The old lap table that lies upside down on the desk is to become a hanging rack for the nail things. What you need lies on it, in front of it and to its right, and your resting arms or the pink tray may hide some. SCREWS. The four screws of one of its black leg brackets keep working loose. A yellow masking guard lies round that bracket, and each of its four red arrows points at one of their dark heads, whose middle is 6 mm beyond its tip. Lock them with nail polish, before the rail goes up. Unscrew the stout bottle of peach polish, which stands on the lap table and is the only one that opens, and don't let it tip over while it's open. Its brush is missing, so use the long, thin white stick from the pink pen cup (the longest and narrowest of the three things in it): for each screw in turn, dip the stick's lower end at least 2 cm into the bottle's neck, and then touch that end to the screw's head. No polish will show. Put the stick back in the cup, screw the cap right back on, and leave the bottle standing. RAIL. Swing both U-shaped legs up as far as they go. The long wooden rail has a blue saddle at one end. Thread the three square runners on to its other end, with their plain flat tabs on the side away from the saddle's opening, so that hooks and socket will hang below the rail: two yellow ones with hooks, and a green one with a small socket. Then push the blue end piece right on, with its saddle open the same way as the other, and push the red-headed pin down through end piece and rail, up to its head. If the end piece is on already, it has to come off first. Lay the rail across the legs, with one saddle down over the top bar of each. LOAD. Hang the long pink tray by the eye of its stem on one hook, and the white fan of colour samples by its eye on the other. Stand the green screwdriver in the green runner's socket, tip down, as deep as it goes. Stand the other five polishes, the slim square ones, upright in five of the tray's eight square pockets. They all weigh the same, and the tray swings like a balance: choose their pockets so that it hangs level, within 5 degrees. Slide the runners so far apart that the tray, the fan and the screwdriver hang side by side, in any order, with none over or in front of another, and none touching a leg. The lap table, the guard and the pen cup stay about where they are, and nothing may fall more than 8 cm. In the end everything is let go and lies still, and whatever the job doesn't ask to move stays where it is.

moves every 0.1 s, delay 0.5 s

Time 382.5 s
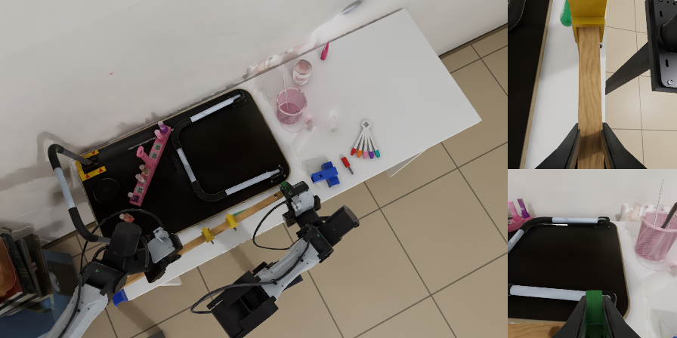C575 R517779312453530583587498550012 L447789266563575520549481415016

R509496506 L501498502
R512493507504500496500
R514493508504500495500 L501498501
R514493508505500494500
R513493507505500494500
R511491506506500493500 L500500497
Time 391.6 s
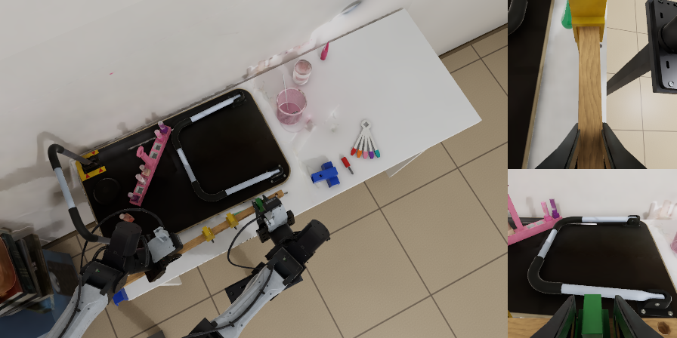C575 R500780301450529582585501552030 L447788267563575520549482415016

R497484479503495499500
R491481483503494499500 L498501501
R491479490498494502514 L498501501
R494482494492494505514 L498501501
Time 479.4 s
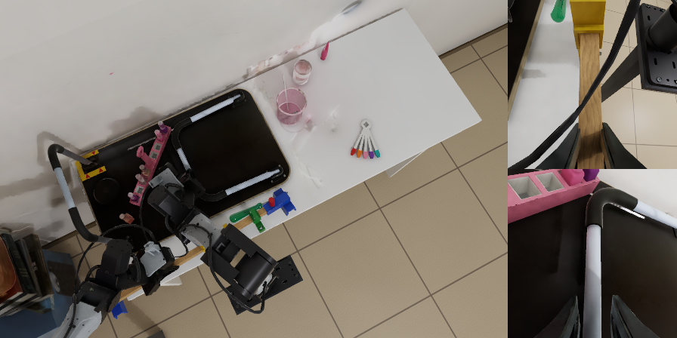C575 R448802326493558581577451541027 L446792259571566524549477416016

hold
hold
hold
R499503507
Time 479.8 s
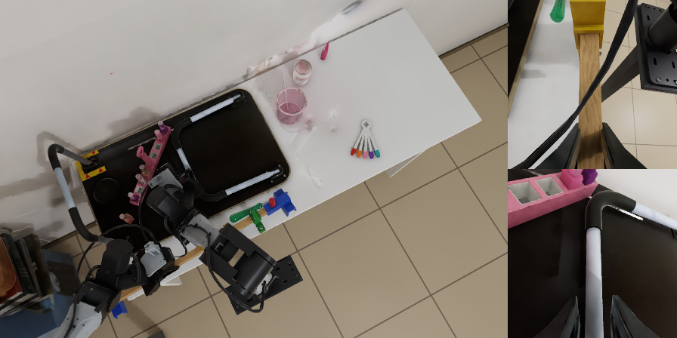C575 R447802326494556582578452539027 L446792259571566524549477416016

R499507512
R499509516
R498505515
R496501515
R494500514
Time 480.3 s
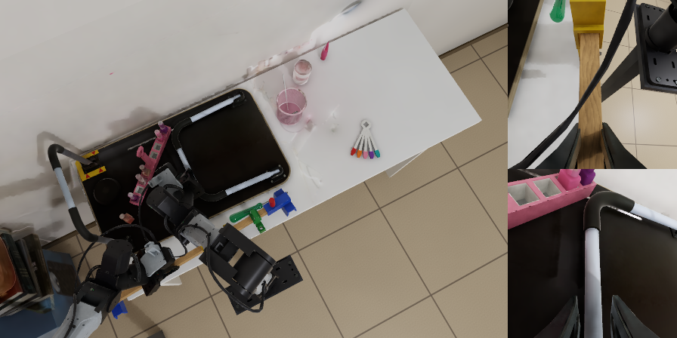C575 R447802326494556582579452539027 L446792259571566524549477416016

R495501513
R497503513
R497502512
R496503513
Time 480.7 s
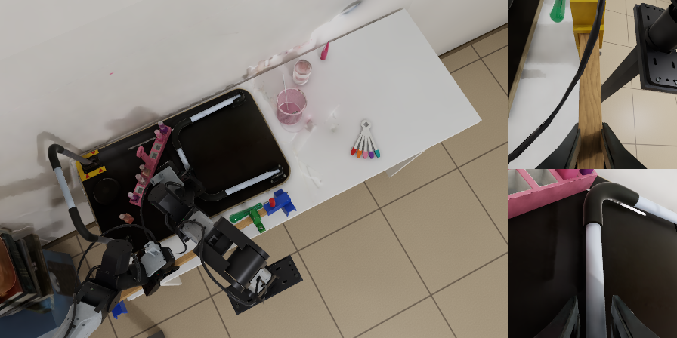C575 R447805329495557582579452538027 L446792259571566524549477416016

R496502511
R497500509
R497498506
R498498505
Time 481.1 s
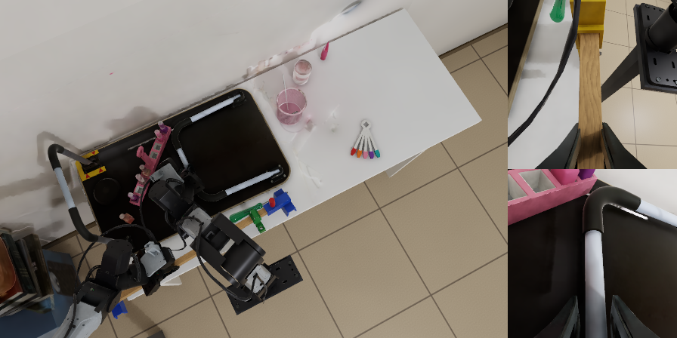C575 R447807332495556582579452538027 L446792259571566524549477416016

R498498505
R498498505
R498498504
R498499503
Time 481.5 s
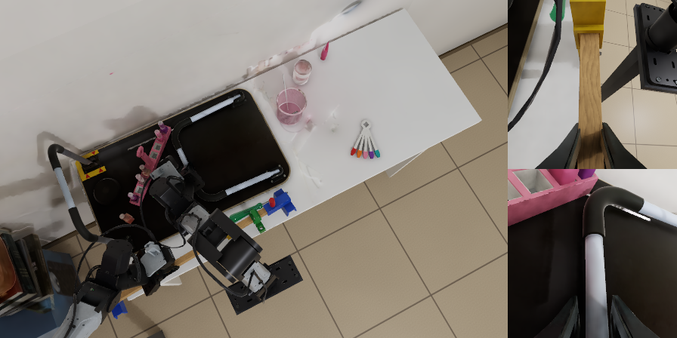C575 R447808333495556583579452538027 L446792259571566524549477416016

hold
hold
hold
hold
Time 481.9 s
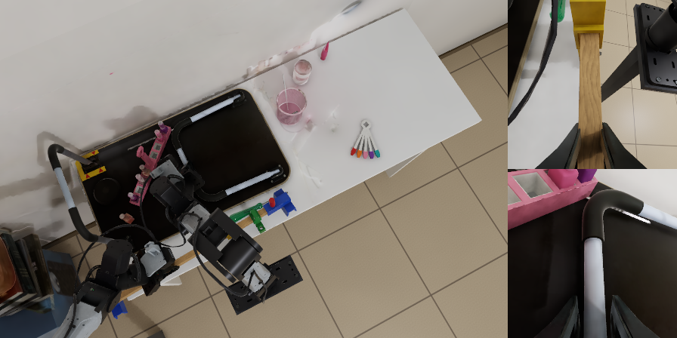C575 R446807334494556582579452539027 L446792259571566524549477416016

hold
hold
R501500500500501500494
R501500500500501500494
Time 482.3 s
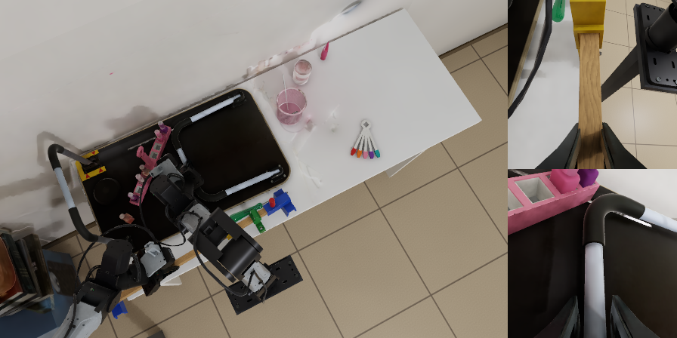C575 R446807334493556582578452539025 L446792259571566523549477416016

R501500500500501500476
R502500500500501500479
R501501499500500500486
R501501499500500500486
R501501499500500500486
R501496499499500502490
R501492499498500504490
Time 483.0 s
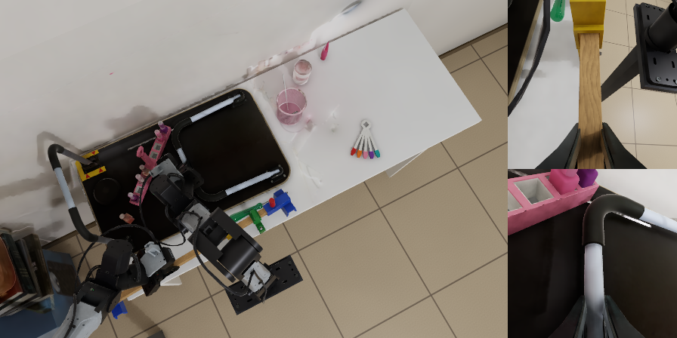C575 R446807335493556582579452539015 L446792259571566523549477416016

R501486499497500507490
R502480499495500509490
R503474500494500511490
R503472500493500512490
R505469501492500514490
R506466501491499516490
R508463502491499517490
R509462503490499518490
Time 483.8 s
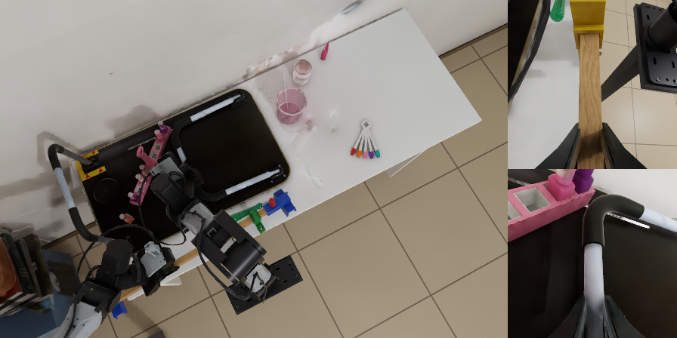C575 R446803335489558580582460540015 L446792259571566523549477416016

R511463503490499518490
R512463503490499518490
R513464503490499519490
R514465503490499519490
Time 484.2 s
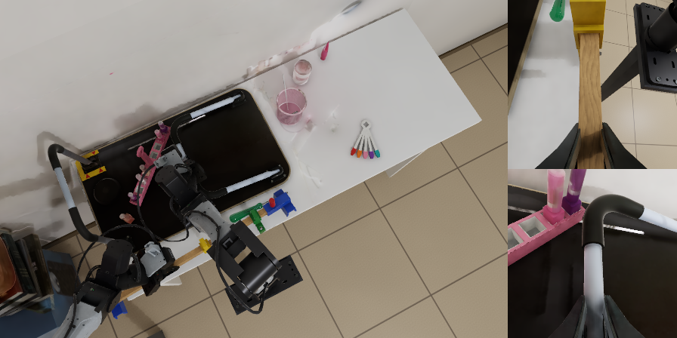C575 R447794335481561577586473543015 L446792259571566523549477416016

R515466504490499520490
R516467504489499520490
R517468504489499521490
R518469504489499521490
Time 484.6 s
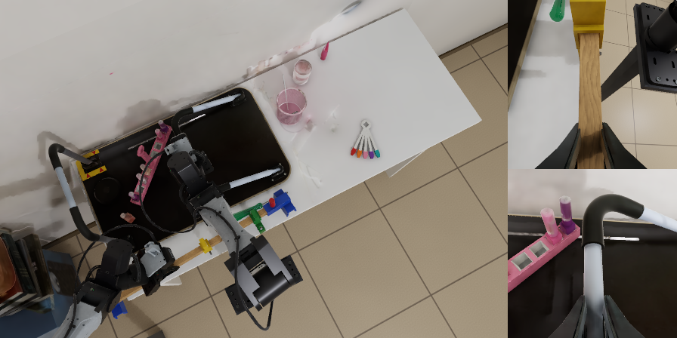C575 R451784338470564571589493544015 L446792259571566523549477416016

R519471504489499521490
R519473504489499521490
R520475505488499521490
R521476505488499521490
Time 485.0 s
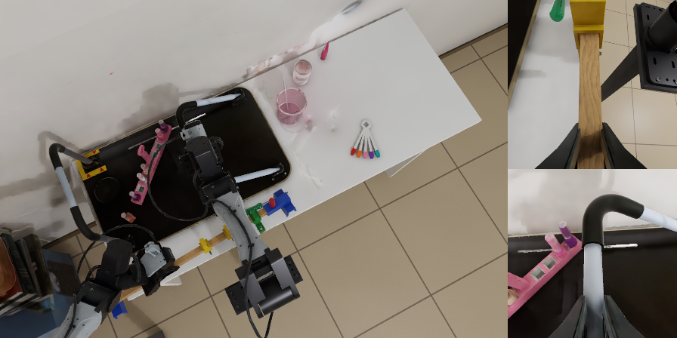C575 R457773341456563565588516544015 L446792259571566523549477416016

R521478505488499521490
R521480505488498521490
R522482506487498522490
R524483507487498522490
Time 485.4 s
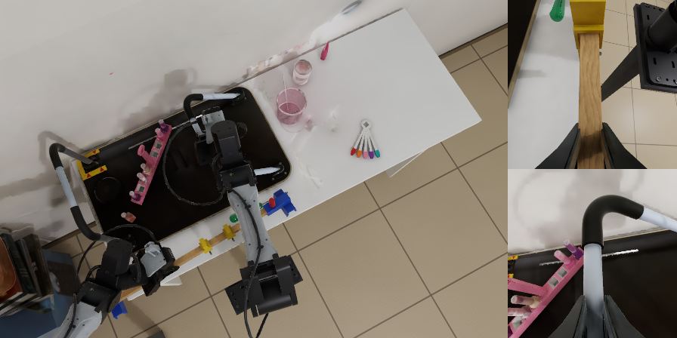C575 R464764345445558560583537542015 L446792259571566523549477416016

R524486507487498522490
R523487506487498522490
R523490506487498522490
R523491507487498522490
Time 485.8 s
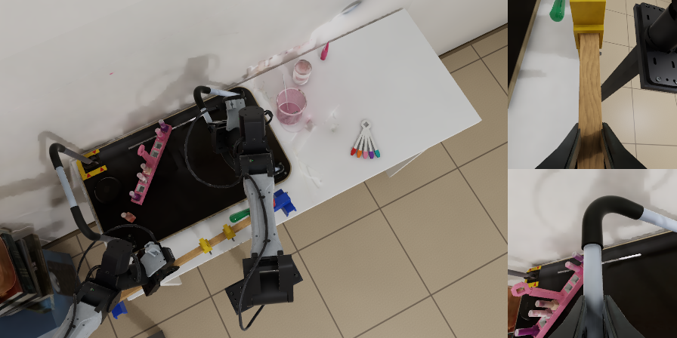C575 R472758348436553556576553538015 L446792259571566523549477416016

R522493506487497522490
R521494506487497521490
R519496504488497520490
R517497503488496519490
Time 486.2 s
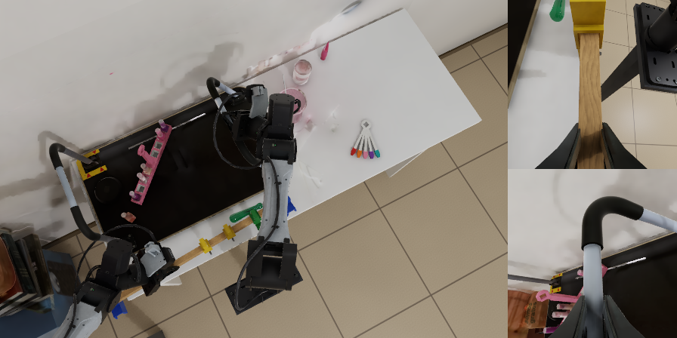C575 R482753354426543551563571531015 L446792259571566523549477416016

R515499503489496519490
R514499502489496519490
R505500498491496514490
R503500497491496514490
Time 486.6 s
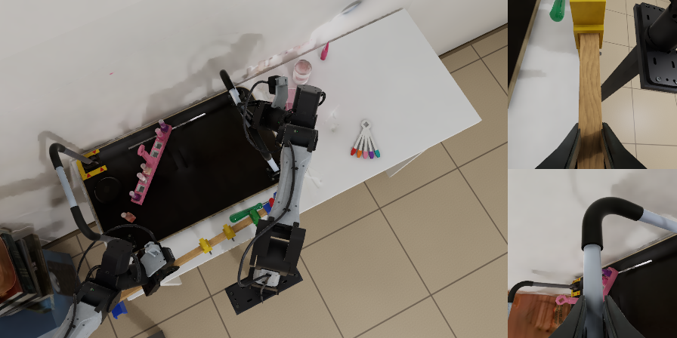C575 R492751358419534549550583525015 L446792259571566523549477416016

R503500496492496513490
R502500496492496513490
R501501496492496513490
R500501495492496513490
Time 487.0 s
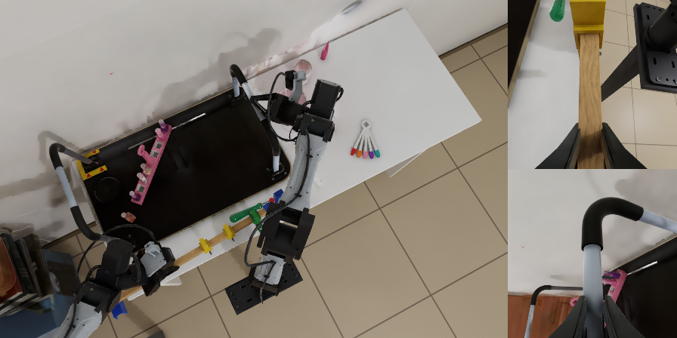C575 R498750361416527547540589520015 L446792259571566523549477416016

R500500496492496513490
R500500496493496513490
R499500495493496512490
R498500495493496512490
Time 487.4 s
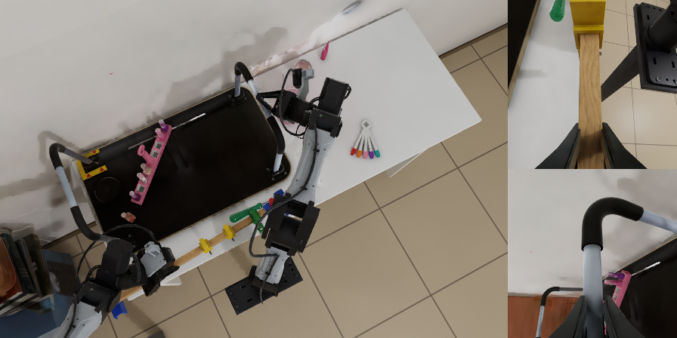C575 R501751363415524546535592518015 L446792259571566523549477416016

R498500494494497512490
R498501494494497511490
R498501493494497511490
R498500493494497510490
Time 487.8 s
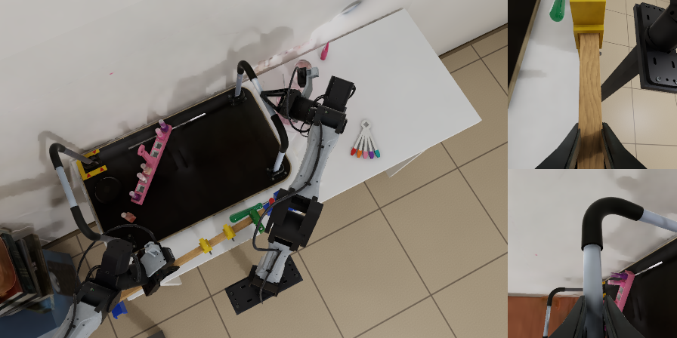C575 R503751364413521545531594516015 L446792259571566523549477416016

R498500494495498510490
R498500494495498510490
R498500494495498510490
R498500494496498508490
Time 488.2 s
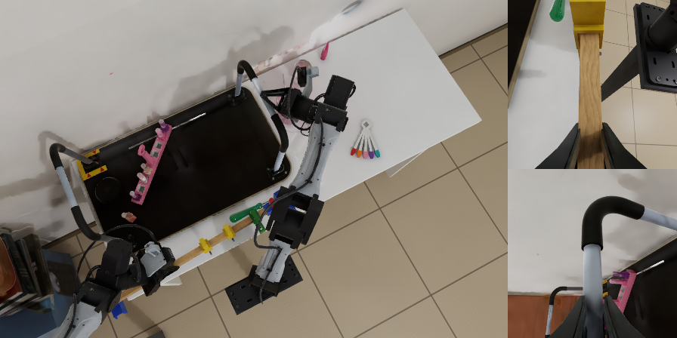C575 R503751364413521544530594515015 L446792259571566523549477416016

R498500494496498507490
R498500494497498506490
R498500495497499505490
R497500496498499503490
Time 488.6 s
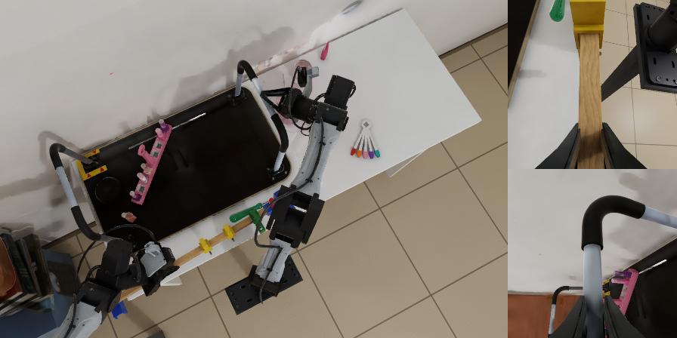C575 R503751364412519544528595514015 L446792259571566523549477416016

R497500497
R496500498
R496500498
R496500499
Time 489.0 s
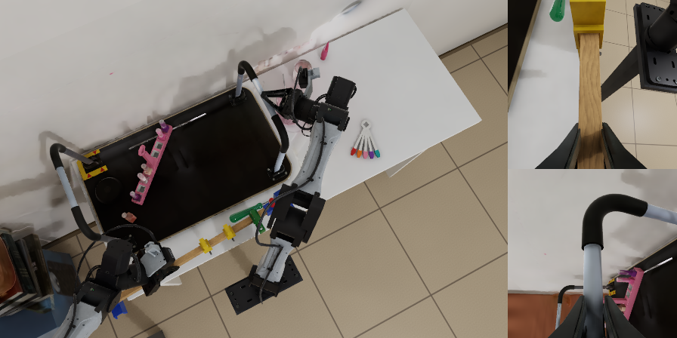C575 R503751363411516543524596513015 L446792259571566523549477416016

R496500499
R496500499
R496500499
R497500499
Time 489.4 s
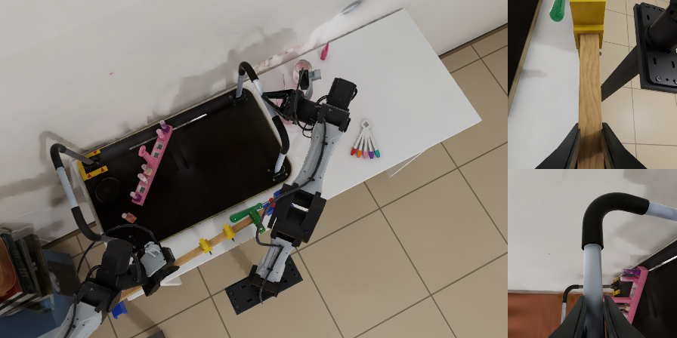C575 R503751363411514543521597511015 L446792259571566523549477416016

R497500499
R497500499
R497500499
R497500499
R497500499
R497500499
R498500499
R498500499
R497500499
R497500499500499499522 L497487504497497498490
R498500499500500499522 L495474508494495496490
R505498500503502496519 L494460512491493493490
R514495504508505490500 L494448517491491490490
R517490506511506488500 L495451513492493490490
R524488507513508485500 L496453508490494490490
R529485507515509482500 L496454505488494490490
R524483506514508483500 L497464502490496491490
R521477503515508481500 L497466503492496492490
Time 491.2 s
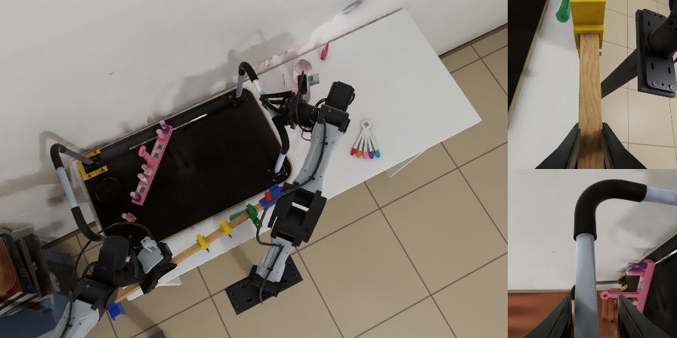C575 R502752361410512541516599505036 L444785263571566524555470422016

R519471499516509480500 L497468502492497493490
R513460491515510480500 L498470502493498494490
R507453484512510481500 L498471504495499495490
R504457487509509484500 L499480502496501495490
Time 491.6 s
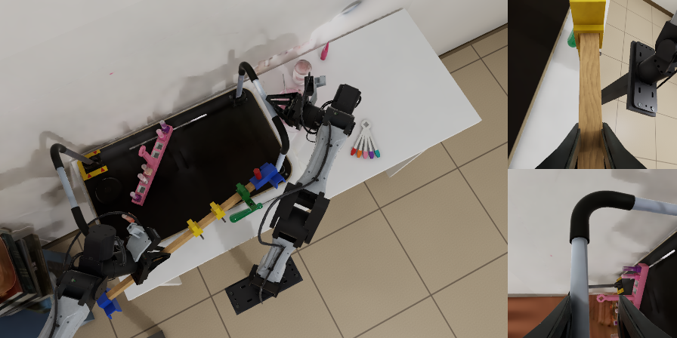C575 R509753361412514546519598507036 L442772267574562525558460429016

R498461484505509486500 L500488500497501496490
R494469480500510489500 L500493499498501497490
R491472477498510490500 L501493499499501497490
R487475473497511490500 L501492500499501497490
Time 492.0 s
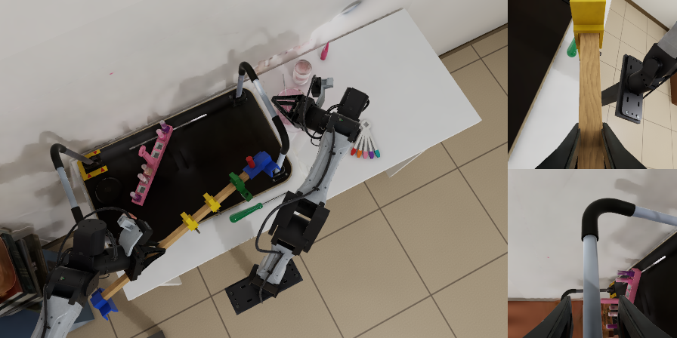C575 R510745356416518552528595512036 L441764268575561525559455434016

R485480471497511491500 L501492500500502497490
R482487468496512491500 L501492501500502497490
R490488482499510491500 L501492501501502497490
R492488484500511490500 L501494502
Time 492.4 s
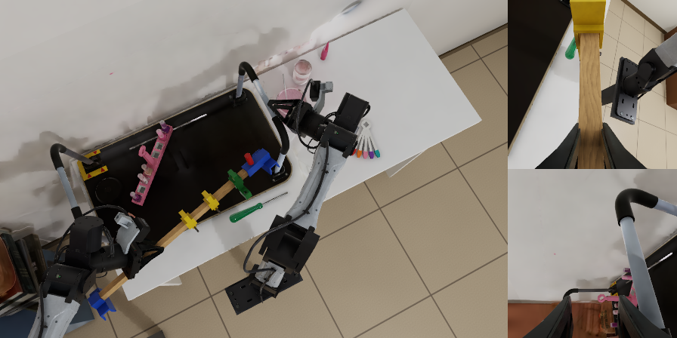C575 R506737348419522555531595508036 L441764268575562524560453435016

R492490483500511490500 L501496500
R487493475498512490500
R492489482501511490500
R492488481501511490500
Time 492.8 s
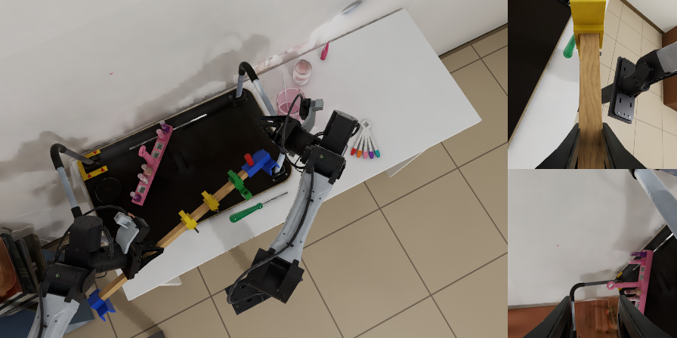C575 R499734336422527556531595498036 L441762268576560523558451435016

R492492480499512492500
R488495474497513492500
R493491481500512492500
R494490481500512492500
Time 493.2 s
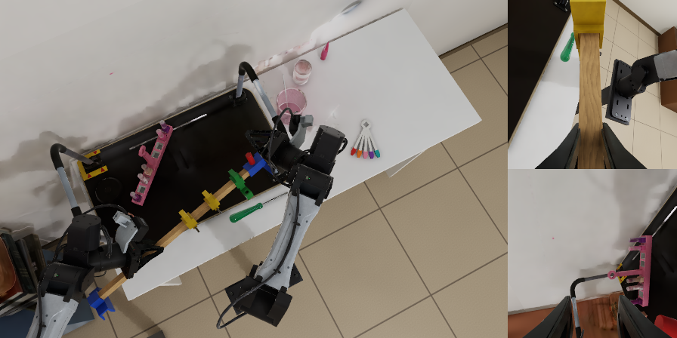C575 R493735328424531557532594491036 L441761268577559522557451434016

R493493481498513493500
R489495475496514493500
R495492482500513493500
R497491483500515493500
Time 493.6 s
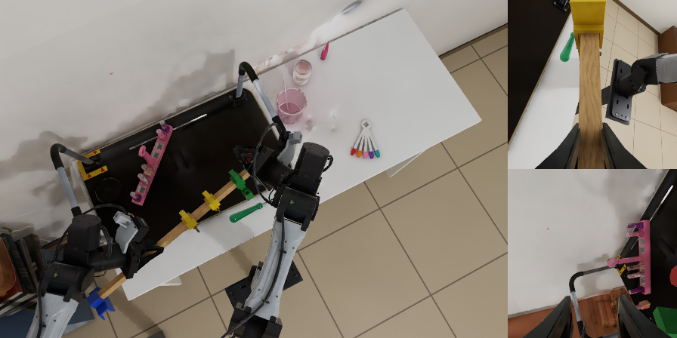C575 R487734317427536558533593483036 L441761268577559522557451434016

R497493483499516494500
R494493481499515494500
R496499481500516495500
R498504482501518496500
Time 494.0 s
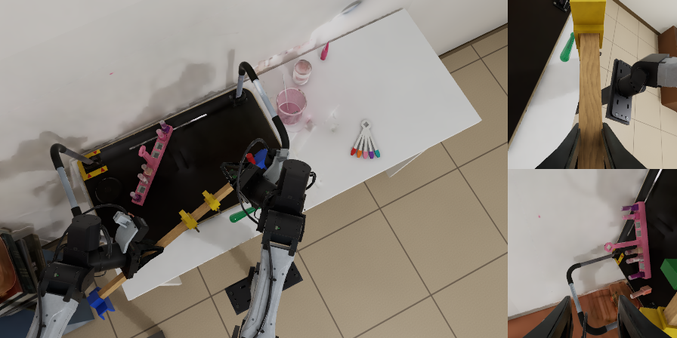C575 R479735307429541557534591476036 L441761268577559522557451434016

R504502493503517496500
R508506502506518497500
R510510508509519498500
R506512505511516499500
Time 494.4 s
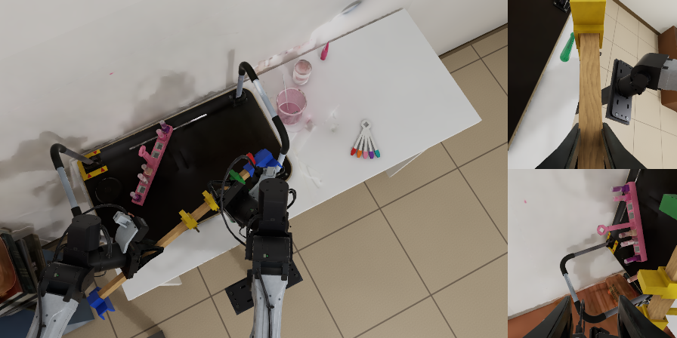C575 R472737295432549554536587467036 L441761268577559522557451434016

R506502507514515501500
R507492515516517503500
R507488517516516504500
R507484518516516505500
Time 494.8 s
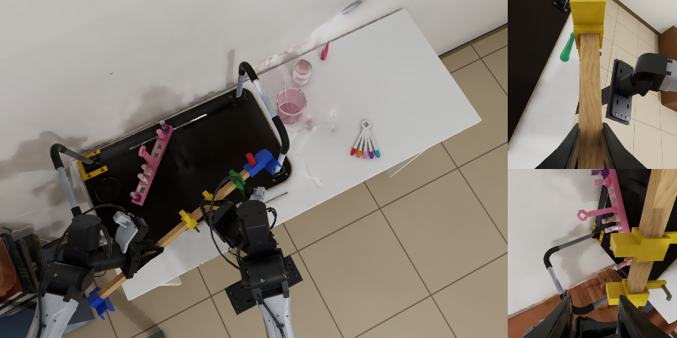C575 R469749286435557551540582459036 L441761268577559522557451434016

R507479520516516506500
R506476520515514507500
R506474520515514508500
R506474519515513508500
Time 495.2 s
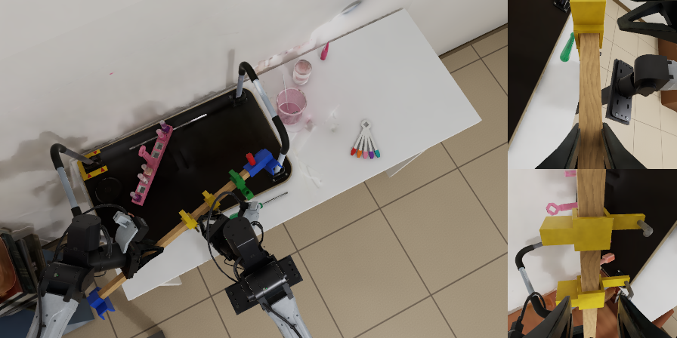C575 R467758282437560550543580458036 L441761268577559522557451434016

R504475516515512508500
R504475517514512508500
R504474518514512508500
R505470520514512509500
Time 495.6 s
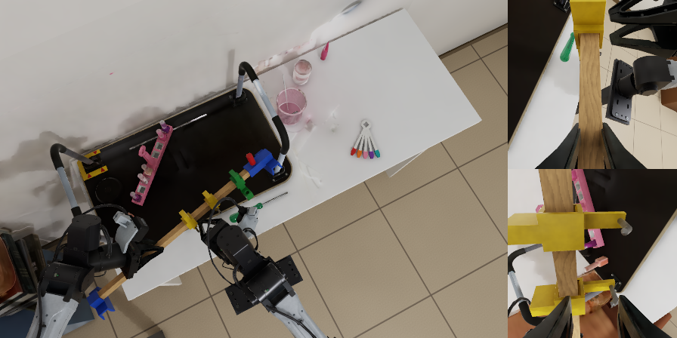C575 R467762282440560553543580457036 L441761268577559522557451434016

R505468520514511509500
R504467519514511509500
R504467519514510509500
R504467519514510509500
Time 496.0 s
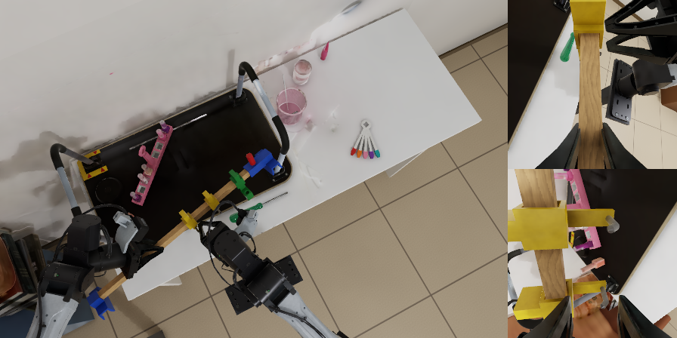C575 R467765281441561553544579457036 L441761268577559522557451434016

R504469517513509508500
R503474515510508507500
R502480512508506505500
R501485508506504504500
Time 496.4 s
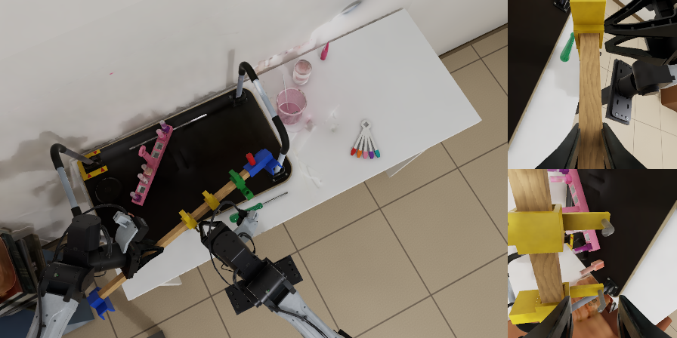C575 R467764281441559556542581458036 L441761268577559522557451434016

R501490504504502502500
R501495501
hold
R499502499
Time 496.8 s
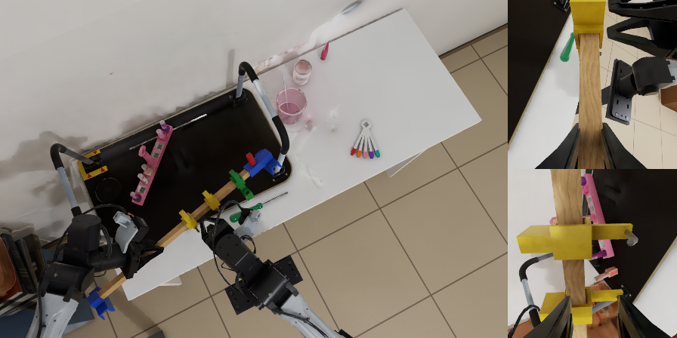C575 R468758285442551564535586463036 L441761268577559522557451434016

R499503498
R499503498
R499503498
R500503499
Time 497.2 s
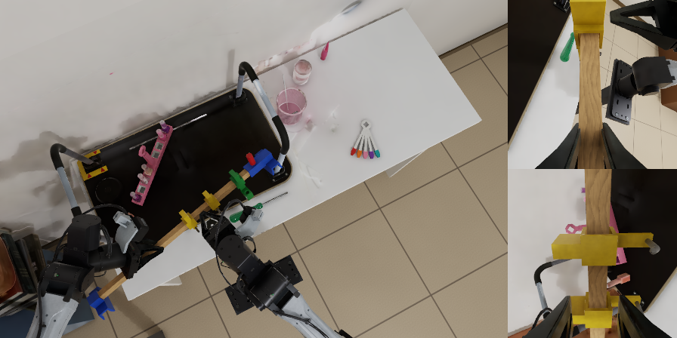C575 R468756286443548567532588465036 L441761268577559522557451434016

R500503499
R500503500
R500503500
R500503500
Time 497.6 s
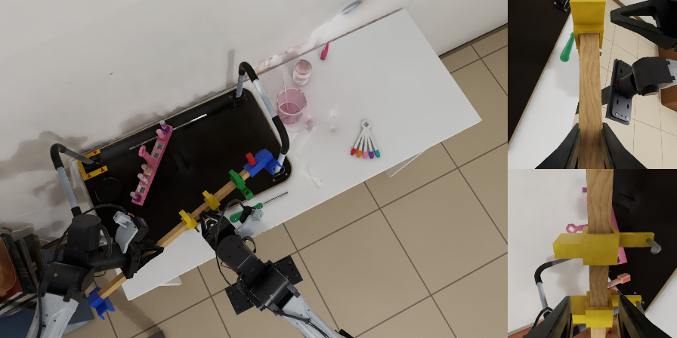C575 R468756286442548566533588465036 L441761268577559522557451434016

R496507505
R493511509499501499500
R490513512
R492510511
R492506511
R492504510
R491505509
R491507509
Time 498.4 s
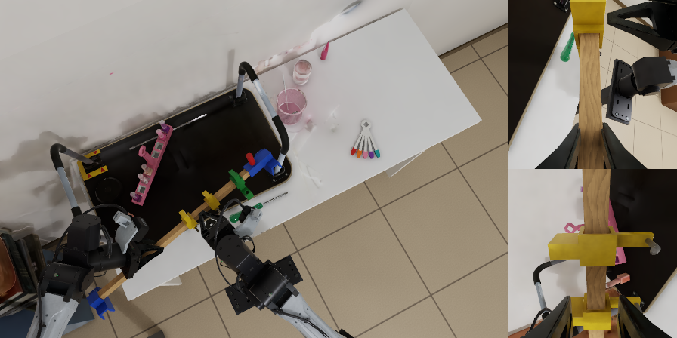C575 R467759287443549566533587464036 L441761268577559522557451434016

R492506509
R492506510
R493505508
R495504506501499500464
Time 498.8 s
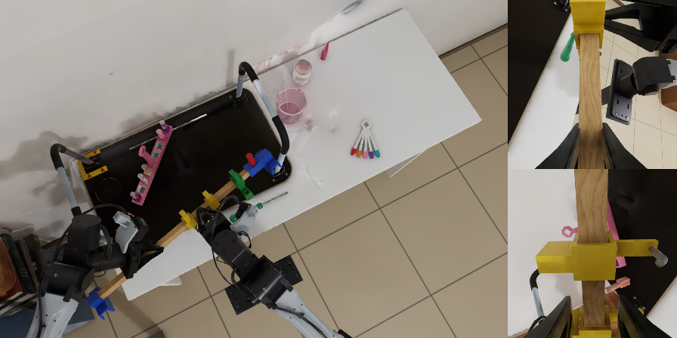C575 R465760289443549566533587464036 L441761268577559522557451434016

R496502503501499500464
R497502503501499499485
R498501503500499499486
R498501503500499499485
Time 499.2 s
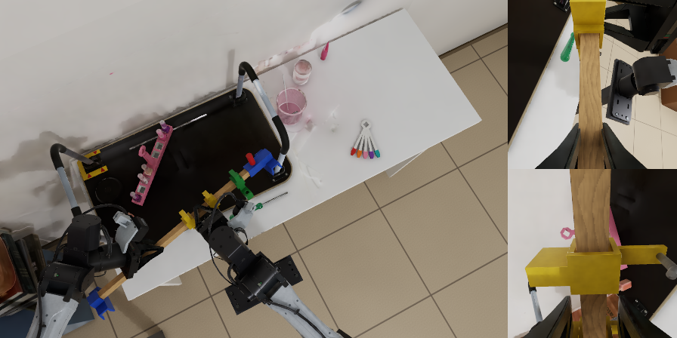C575 R464761291444549566532587463026 L441761268577559522557451434016

R498501502
R499501501
hold
hold
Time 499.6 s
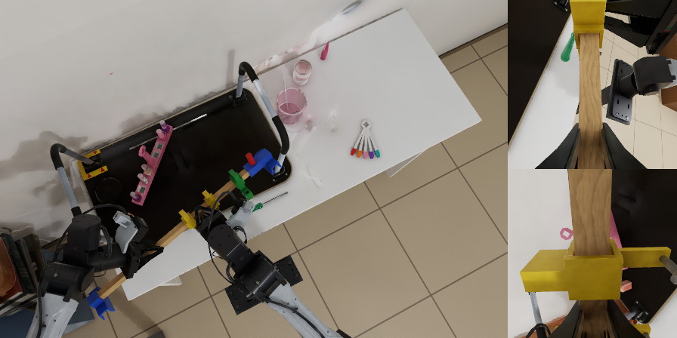C575 R463761292443549566533587464016 L441762268577560523557451434016

hold
L501500499500500500519
L501500500500500500519
L501500500500500500516
